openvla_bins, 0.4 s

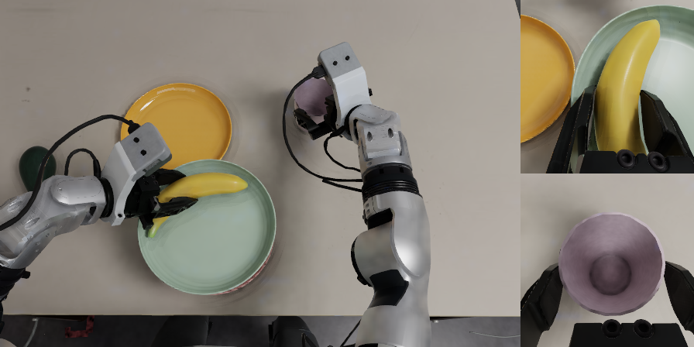R 100 -120 710, -36 -37 86, 89 -42 19, 81. L -108 23 599, 68 -5 73, 47 79 -39, 37. Camera 685, 0 -37 -93

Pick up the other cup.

127 128 128 128 127 127 179 128 128 128 128 128 128 69
